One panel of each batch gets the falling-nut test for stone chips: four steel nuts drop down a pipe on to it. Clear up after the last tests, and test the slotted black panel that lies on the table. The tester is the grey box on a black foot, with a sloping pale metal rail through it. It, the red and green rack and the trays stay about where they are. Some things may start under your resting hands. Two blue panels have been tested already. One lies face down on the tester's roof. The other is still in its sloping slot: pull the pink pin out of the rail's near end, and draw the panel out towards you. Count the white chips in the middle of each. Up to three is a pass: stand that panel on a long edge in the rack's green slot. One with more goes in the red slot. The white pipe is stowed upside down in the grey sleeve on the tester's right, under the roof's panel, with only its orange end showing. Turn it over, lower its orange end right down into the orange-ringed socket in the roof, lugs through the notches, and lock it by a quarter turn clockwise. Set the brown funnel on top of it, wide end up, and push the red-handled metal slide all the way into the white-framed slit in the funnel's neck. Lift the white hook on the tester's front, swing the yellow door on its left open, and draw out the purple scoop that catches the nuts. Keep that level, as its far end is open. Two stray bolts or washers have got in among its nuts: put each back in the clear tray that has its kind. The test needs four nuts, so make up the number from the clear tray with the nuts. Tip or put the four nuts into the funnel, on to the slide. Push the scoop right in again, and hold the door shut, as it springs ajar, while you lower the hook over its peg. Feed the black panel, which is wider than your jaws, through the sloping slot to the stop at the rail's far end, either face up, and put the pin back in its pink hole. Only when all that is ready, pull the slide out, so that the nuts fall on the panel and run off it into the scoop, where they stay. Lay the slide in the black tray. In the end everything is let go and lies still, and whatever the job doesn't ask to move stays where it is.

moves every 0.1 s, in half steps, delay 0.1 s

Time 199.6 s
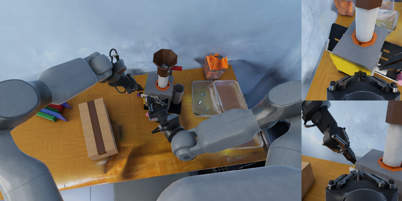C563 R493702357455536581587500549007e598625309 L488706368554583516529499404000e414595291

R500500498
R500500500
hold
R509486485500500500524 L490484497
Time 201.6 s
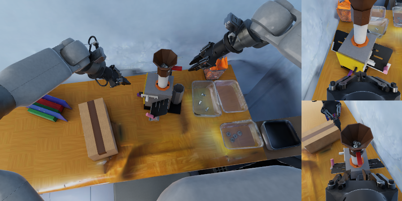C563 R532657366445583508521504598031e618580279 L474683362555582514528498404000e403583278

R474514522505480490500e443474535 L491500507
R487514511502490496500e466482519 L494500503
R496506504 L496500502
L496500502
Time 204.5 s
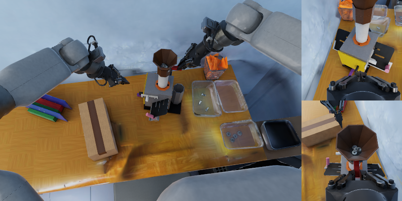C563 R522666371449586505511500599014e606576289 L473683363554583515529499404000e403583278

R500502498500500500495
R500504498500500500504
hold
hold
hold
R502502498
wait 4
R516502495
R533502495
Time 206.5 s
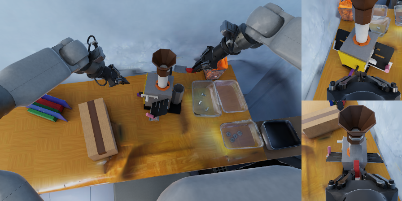C563 R538667368450586505511500599014e614578283 L473683363554583515529499404000e403583278

R500494502
R500494502
R500494504
R500494504
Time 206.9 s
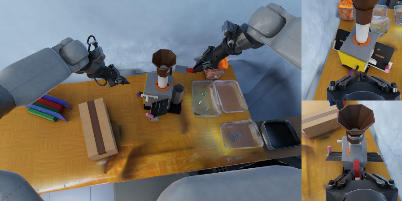C563 R538667368449586505511500599014e614578282 L473683363554583515529499404000e403583278

R498494502
R498496502
R498496502
R500494504
R500494502
R498494502
R498494502
R500496504
R500496502
R498496502
R498496502
R500496502
R500496502
R500496502
R498496502
R498494502
R498496502
R498496502
R498496502
R502502502e504506502
R508518499498502504500e516524501
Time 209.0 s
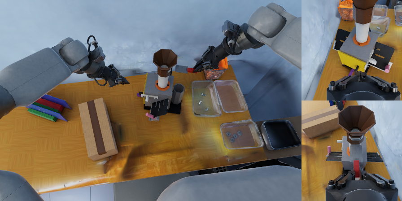C563 R538667368449586505511500599014e615579282 L473683363554583515529499404000e403583278

R520542496493504509500e536552501
R539568492491508513500e555580495
R559584487491514515500e570602480
R582598483491520515500e580616459
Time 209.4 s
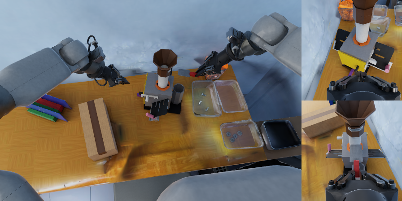C563 R544676368445583504513504599014e622590281 L473683363554583515529499404000e403583278

R607608476491526513500e582624437
R638618464491532511500e580622411
R669620451491538505500e573612386
R699618434492542499500e563592365
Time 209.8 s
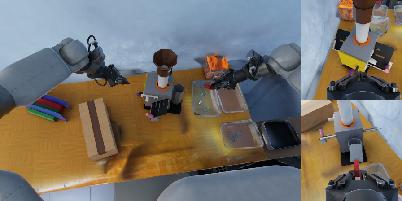C563 R567697363441580510530510595014e637611268 L473683363554583515529499404000e403583278

R721608414493544491500e548568350
R737594393491546485500e535544343
R740572376490544479500e520518345
R733550365490540475500e507496356
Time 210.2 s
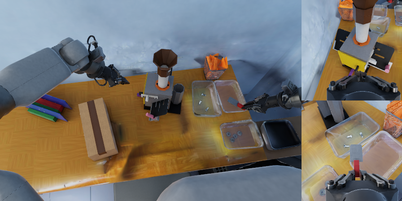C563 R611717346453585522556510582014e646624241 L473683363554583515529499404000e403583278

R709526367490536473500e498480373
R676508378492530475500e492474395
R632496402494520481500e489474423
R580494437495512488500e492482453
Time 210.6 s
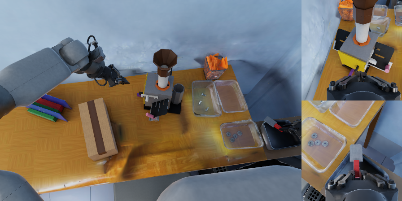C563 R649722322474593525574502567014e646622219 L473683363554583515529499404000e403583278

R533496473498506496500e496492480
R507498495
hold
hold
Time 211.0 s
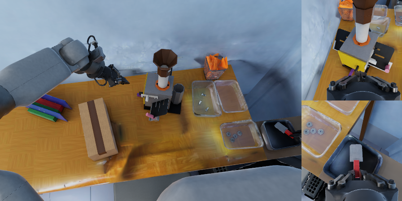C563 R656721317478594525577501564014e645620214 L473683363554583515529499404000e403583278

hold
R500516500
R500532500
R500548496
R500552498
R500546498
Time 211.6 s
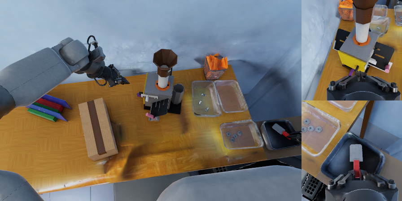C563 R656728317478594525577500564014e645620216 L473683363554583515529499404000e403583278

R500536500
R500518502
R500506502
R500498504
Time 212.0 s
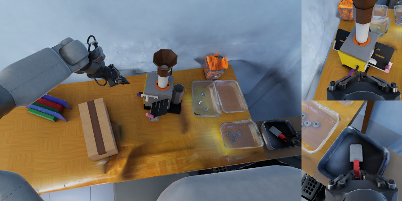C563 R656734316478594525577501564014e646620218 L473683363554583515529499404000e403583278

R500498504
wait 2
R500500502500500500514 L500500500500500500522
R500500502500500500512 L500500500500500500522
R500500500500500498509 L500500500500500500518
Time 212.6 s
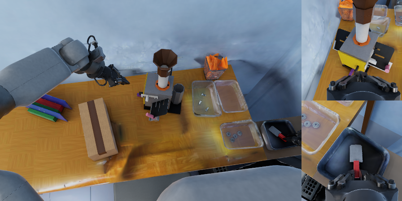C563 R656734317478594525577501564020e646620219 L473683363554583515529499404011e403583278

L500500500500500500505
hold
hold
hold
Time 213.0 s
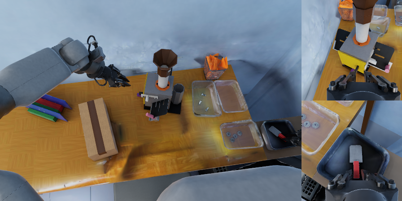C563 R656734317479594525577500564025e646620218 L473683363554583515529499404022e403583278

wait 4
R500482500
R500466500
R502442502
R502428498
R507424495
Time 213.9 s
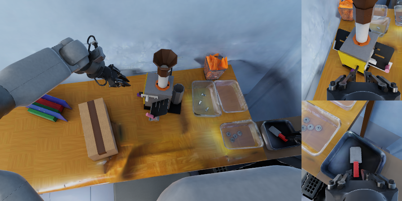C563 R656726317479595524577500564025e645620215 L473683363554583515529499404022e403583278

R511430489
R511448489
R509462491
R505482492
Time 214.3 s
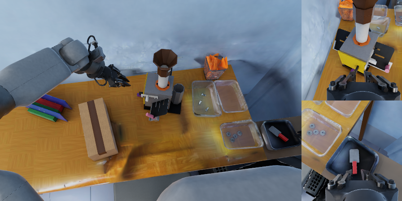C563 R658713315479594525577500564025e644619211 L473683363554583515529499404022e403583278

R502494496
hold
hold
hold
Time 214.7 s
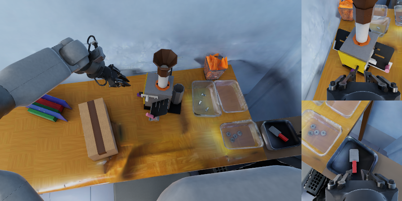C563 R658711315479594525577500564025e644619210 L473683363554583515529499404022e403583278

hold
hold
hold
hold
